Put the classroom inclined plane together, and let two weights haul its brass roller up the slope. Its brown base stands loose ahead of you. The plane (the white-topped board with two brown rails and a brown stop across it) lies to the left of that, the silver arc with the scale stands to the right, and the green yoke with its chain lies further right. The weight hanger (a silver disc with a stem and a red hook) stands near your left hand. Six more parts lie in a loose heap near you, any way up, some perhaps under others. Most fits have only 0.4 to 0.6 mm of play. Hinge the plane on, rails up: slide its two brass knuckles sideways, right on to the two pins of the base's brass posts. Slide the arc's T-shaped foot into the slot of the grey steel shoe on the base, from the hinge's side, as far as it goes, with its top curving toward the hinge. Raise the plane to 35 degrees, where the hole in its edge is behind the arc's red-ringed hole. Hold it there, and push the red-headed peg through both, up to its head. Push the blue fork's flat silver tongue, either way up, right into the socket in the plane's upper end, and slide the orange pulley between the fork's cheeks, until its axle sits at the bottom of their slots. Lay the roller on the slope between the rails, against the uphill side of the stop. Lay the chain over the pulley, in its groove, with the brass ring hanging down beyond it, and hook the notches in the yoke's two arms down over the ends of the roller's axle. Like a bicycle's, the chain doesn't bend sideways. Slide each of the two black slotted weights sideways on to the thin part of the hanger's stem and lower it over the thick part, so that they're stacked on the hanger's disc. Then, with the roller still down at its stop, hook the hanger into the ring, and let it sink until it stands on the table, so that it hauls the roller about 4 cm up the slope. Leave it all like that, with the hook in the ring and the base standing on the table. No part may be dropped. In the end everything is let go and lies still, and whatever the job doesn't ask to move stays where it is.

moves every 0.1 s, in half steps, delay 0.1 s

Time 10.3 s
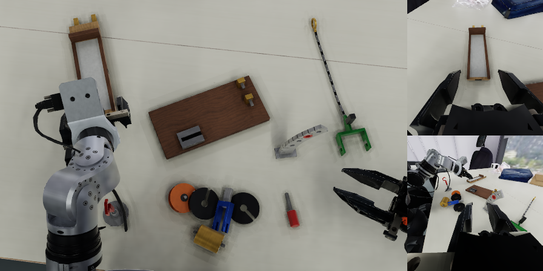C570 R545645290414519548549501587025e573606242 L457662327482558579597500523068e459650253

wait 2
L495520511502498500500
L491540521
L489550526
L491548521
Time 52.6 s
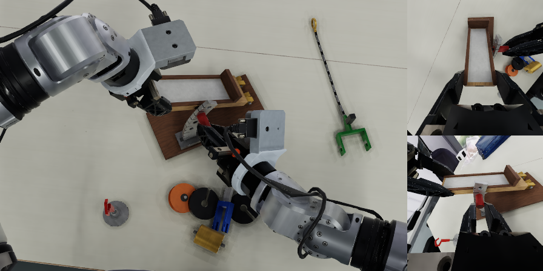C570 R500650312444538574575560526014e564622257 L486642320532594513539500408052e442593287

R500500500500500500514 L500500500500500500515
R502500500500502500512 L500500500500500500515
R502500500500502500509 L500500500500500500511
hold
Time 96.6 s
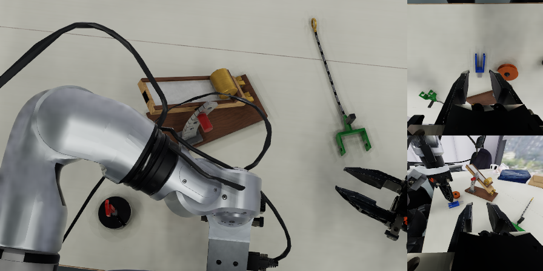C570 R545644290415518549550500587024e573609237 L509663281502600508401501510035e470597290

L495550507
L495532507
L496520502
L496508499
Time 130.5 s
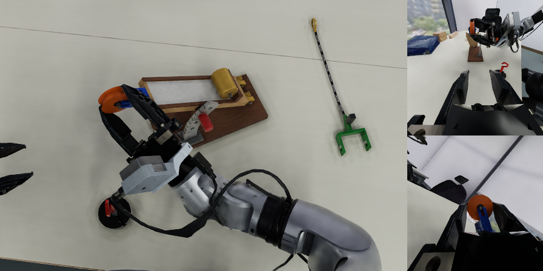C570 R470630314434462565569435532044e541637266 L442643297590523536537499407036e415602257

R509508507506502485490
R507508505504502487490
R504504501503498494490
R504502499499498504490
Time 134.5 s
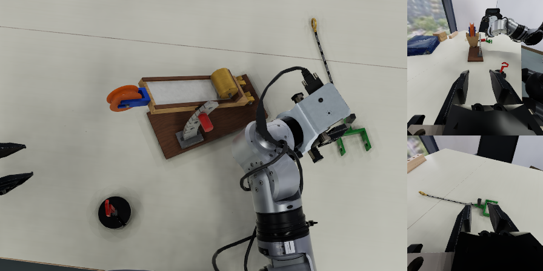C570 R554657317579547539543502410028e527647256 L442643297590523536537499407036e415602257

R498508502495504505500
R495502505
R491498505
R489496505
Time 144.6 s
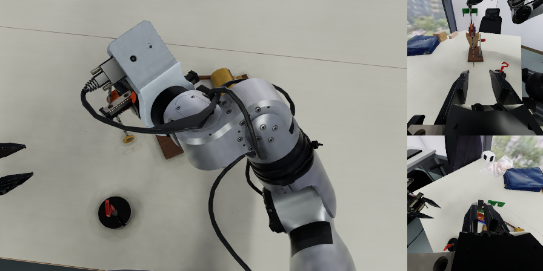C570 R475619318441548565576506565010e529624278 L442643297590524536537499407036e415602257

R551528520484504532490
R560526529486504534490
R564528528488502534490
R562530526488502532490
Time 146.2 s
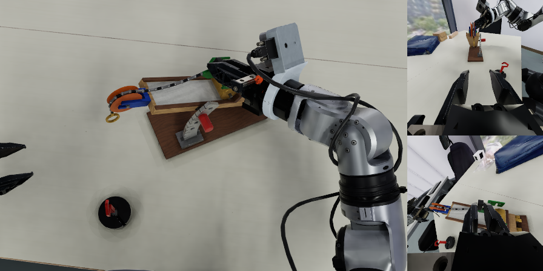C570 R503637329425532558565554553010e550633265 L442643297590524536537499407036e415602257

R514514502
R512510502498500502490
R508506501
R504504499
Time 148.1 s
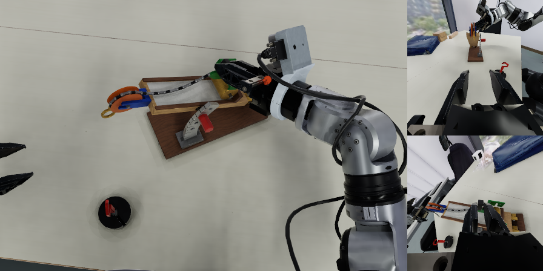C570 R505639330425532558564556553010e551633264 L442643297590524536537499407036e415602257

R500500500502508502490
R500498502502508504490
R500500500502506502490
hold
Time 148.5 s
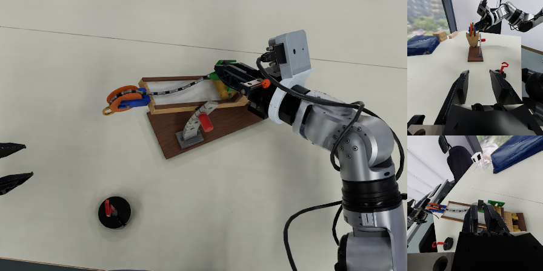C570 R505639330427530561565556551010e550634263 L442643297590524536537499407036e415602257

R498502502
R498502502
R496504502
R499504504
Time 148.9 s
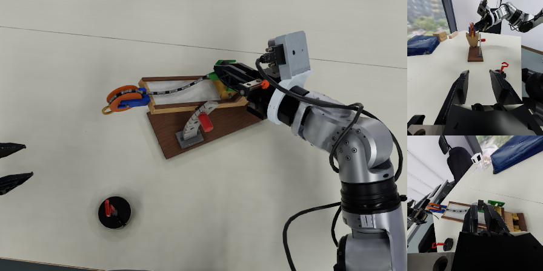C570 R505639330427530561565556551010e550635262 L442643297590524536537499407036e415602257

R499506504
R499506504
R498506502
R498508500
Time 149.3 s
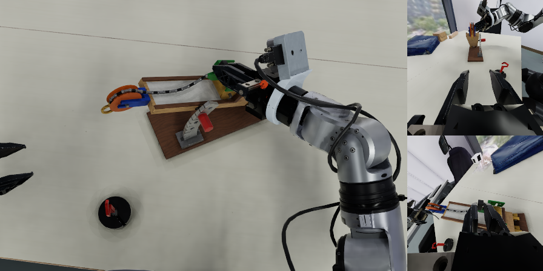C570 R504639330427530561565556551010e550635262 L442643297590524536537499407036e415602257

R498510500
R496512499
R496508499
R498506500
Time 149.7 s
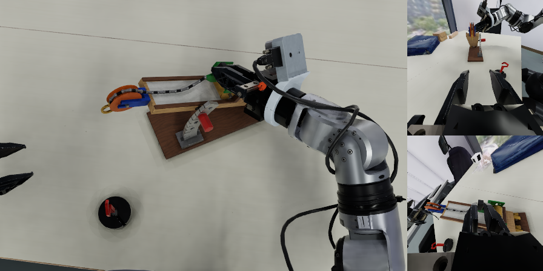C570 R504640329427530561565556551010e550636262 L442643297590524536537499407036e415602257

R500506502
R500506502
R500504500
R500504502
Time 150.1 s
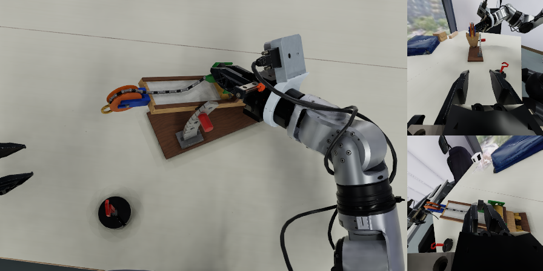C570 R504640329427530561565556551010e549636262 L442643297590524536537499407036e415602257

hold
hold
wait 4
R498504500498502498490
R496506501
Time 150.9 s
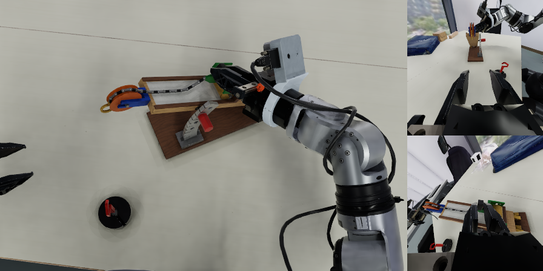C570 R504641330427530562566556550010e549636262 L442643297590524536537499407036e415602257

R496506499
R496504497
R498504496500498500490
R496502497502494500490
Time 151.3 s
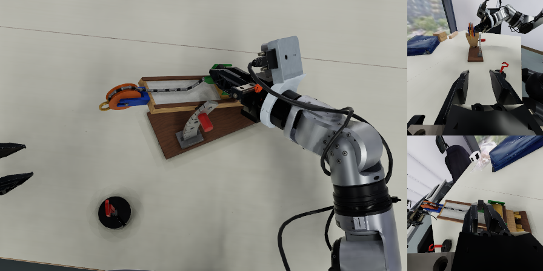C570 R503642330428531562567556549010e549636262 L442643297590524536537499407036e415602257

R496502497
R496504497
R496502499500502500490
R496504499498504500490
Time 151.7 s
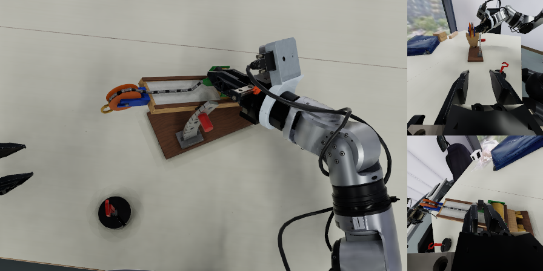C570 R503643329427531561566556551010e549636262 L442643297590524536537499407036e415602257

R494504497
R494506497
R495506495500498500490
R495504495502494502490
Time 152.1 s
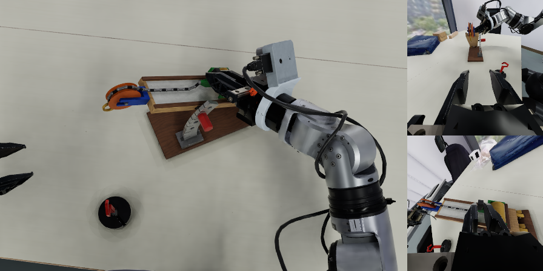C570 R502644329428532562567556549010e548637261 L442643297590524536537499407036e415602257

R495504495502496500490
R498504496
R500504498
R500504498
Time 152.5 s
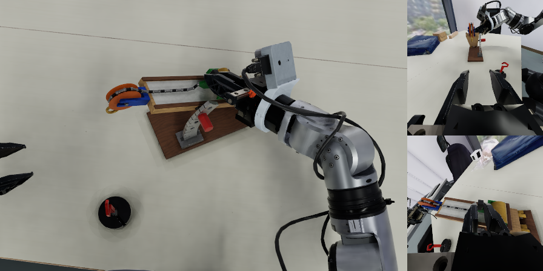C570 R502644329427531561566556550010e548637261 L442643297590524536537499407036e415602257

R500504498
R498502498
R500502498
R500502498
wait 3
R500502500500500500514 L524520483498510500500
R500502500500500500512 L548542464498522502500
R500500500500500500510 L568558447498532502494
R500496502 L571560442499536504494
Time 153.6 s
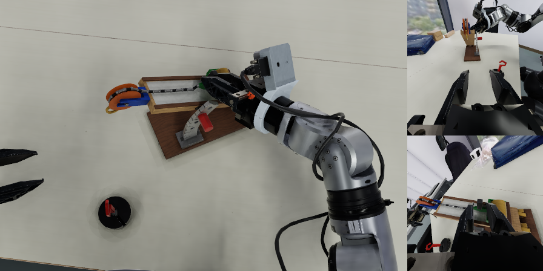C570 R501645328427532561566555550021e548637261 L447647294592524530531499405035e415604258

R521478487 L562552448499532504494
R539460471 L550546453499528504500
R562460448512496498500 L536534465498520502500e502524500
R569468437520490495500 L527524474498516502500e502518498
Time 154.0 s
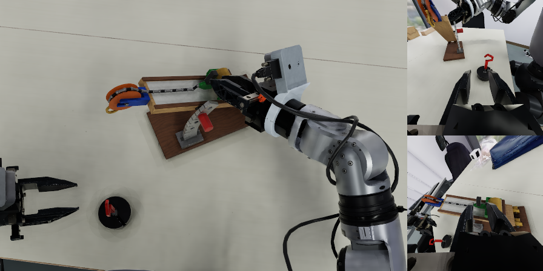C570 R506642325428532561567555551021e552637257 L457655286596526514515498401029e416610261

R579484427533482490500 L517512488500510502500
R581488427541478487500 L516506496502508500500
R589498424546478482500 L508504497
R587496424548476484500 L506502497
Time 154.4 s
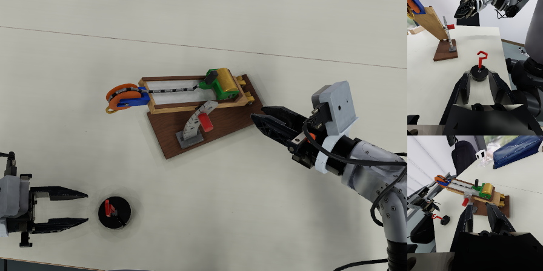C570 R520643312423528558564543564021e562634243 L459658284596527509510498401029e416612261

R591496426550476481500 L504500498
R596498427550478479500 L504500498
R589502436542482481500 L504500498
R578502446536486483500 L504500499
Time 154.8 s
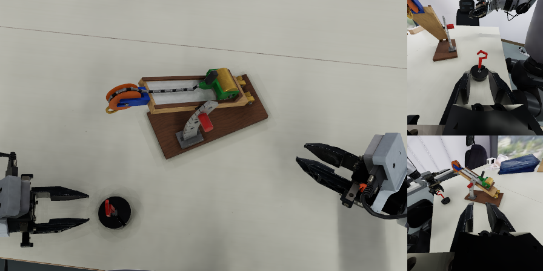C570 R534643298417520552555519581021e565632230 L459658284596527509510498400029e416612261

R559504460526490487500
R549506470519496490500
R532504480511498493500
R525504487505500495500
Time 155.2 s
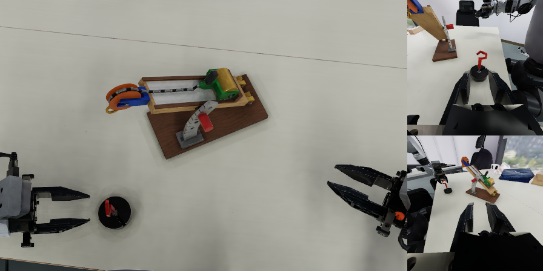C570 R543644291414517548549502587021e565631227 L460658283596527508509498400029e416612261

R515502494
R512502498e507488495
R510500499e507488495
R508500499
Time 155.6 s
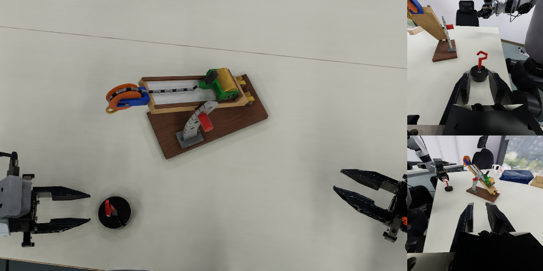C570 R544644290414518547548500588021e565631226 L460658284596526508509498400029e416612261

R508502499
R508500501
R506500501
R504500499
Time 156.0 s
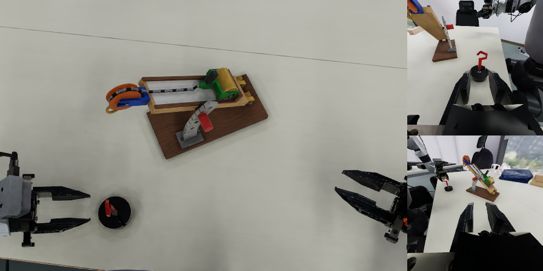C570 R545644289414518548549501587021e566630226 L460658284596526508509498400029e416612261

hold
hold
hold
hold
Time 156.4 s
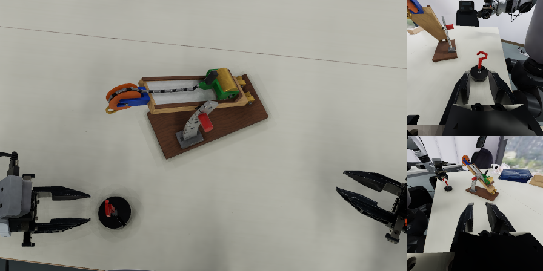C570 R545644289414518548549501587021e566630226 L460658284596526508509498400029e417612261

L524506499502502500500
L548512500502504500500
L540512495
L533512492
L530510496
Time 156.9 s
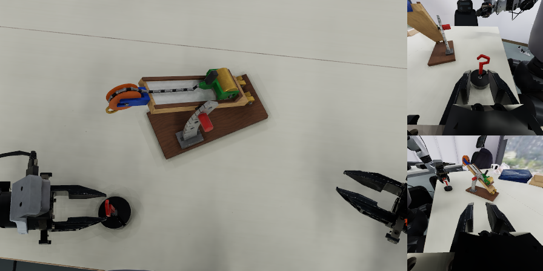C570 R545644289414518548549500587021e566630226 L465660284596527507508500400029e417613263

L528508496
L518504496
L506500497
L502498498
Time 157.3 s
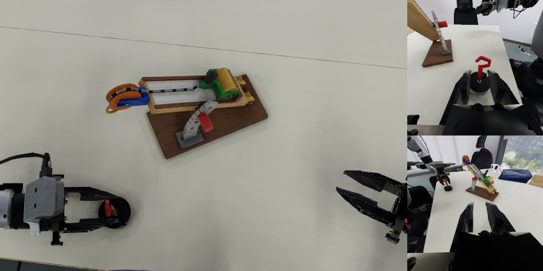C570 R545644289414518548549500587021e566630226 L469661284596528507507499400029e418614263

L500498500500502498471
L500498500500500498471
L500498500500500498485
L500496502500498498494
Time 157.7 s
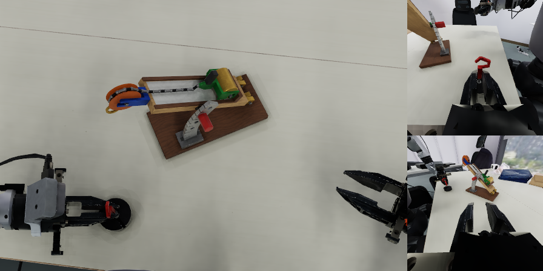C570 R545644289414518548549500587021e566630226 L469661283596527505506499400007e418614263

L500496502500498498494
L498498502500498500494
L498468502
L498438500
L504446498
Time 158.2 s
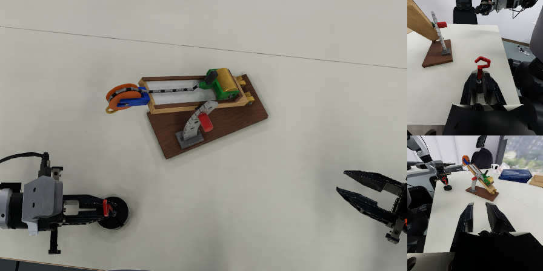C570 R545644289414518548549500587021e566630226 L467657285595529508508500400007e417612263

L511474491499504496494
L509496491498504496494
L505496495
L505496495
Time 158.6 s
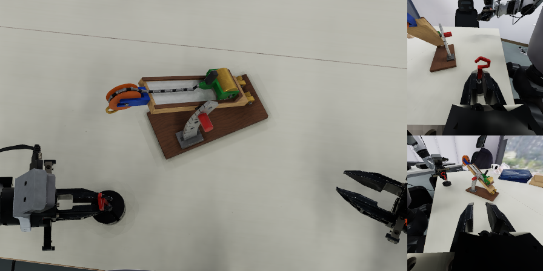C570 R545644289414518548549500587021e566630226 L468654284596528508508499400007e416607262

L505496495
L504498498
hold
hold
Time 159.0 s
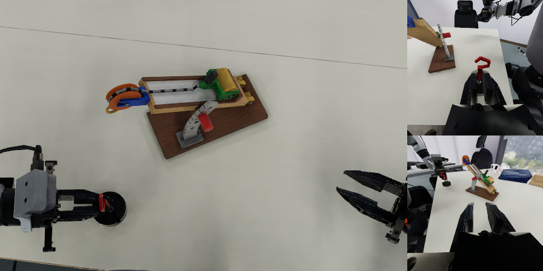C570 R545644289414518548549500587021e566630226 L469654284596527507508498400007e416607262

hold
hold
L511486537502484500494
L522474576502468500494
L529468601502456500494
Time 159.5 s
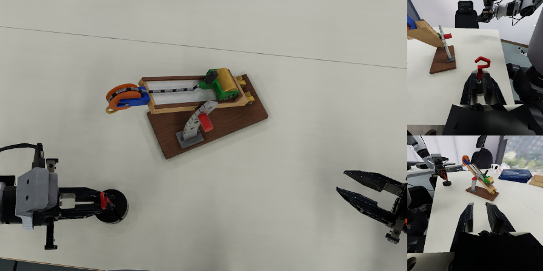C570 R545644289414518548549500587021e566630226 L470653286596527510511499401007e416607262

L530468609500450498494
L516476591498460500494
L505482574498472500494
L500490548500484498494
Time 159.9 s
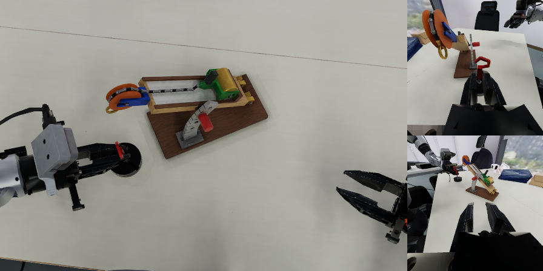C570 R545644289414518548549500587021e566630226 L474648302590528533534500406007e417604264

L500492532502490498494
L497492521502494500494
L498492514
L500492512
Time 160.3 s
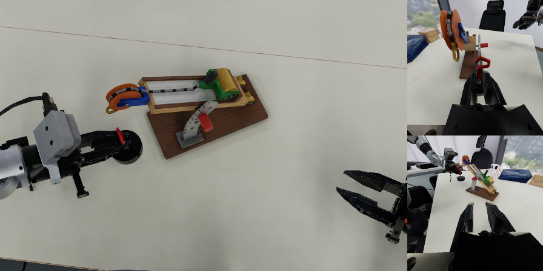C570 R545644289414518548549500587021e566630226 L474648306589528537538500408007e418605265

L499492510
L499492510
L499492510
L499494508
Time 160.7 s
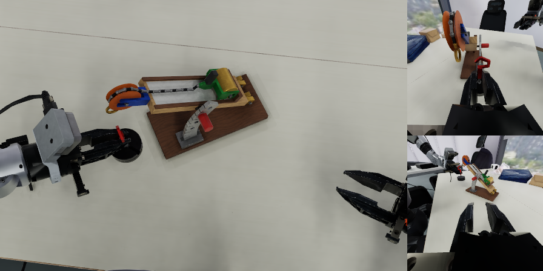C570 R545644289414518548549500587021e566630226 L474648307589528537539500408007e418604265

L499496504
hold
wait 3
L497498510
L493496521
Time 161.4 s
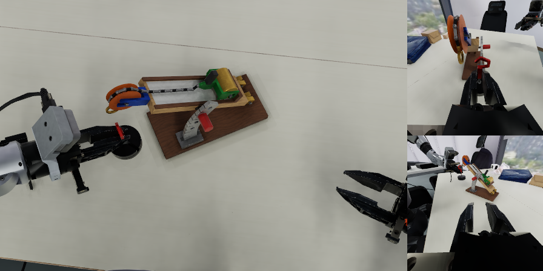C570 R545644289414518548549500587021e566630226 L474647308588527538539500408007e418604265

L491498525
L491500523500500498494
L493500521
L493498521
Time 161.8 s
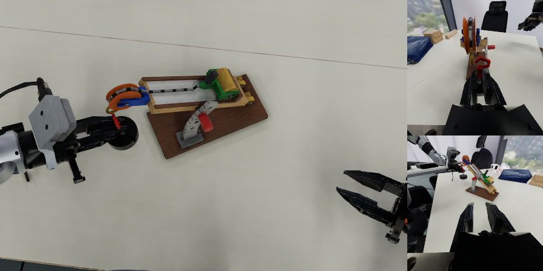C570 R545644289414518548549500587021e566630226 L472647312588527538539500408007e418605266

L496504515
L497510508
L500516502
L500520500
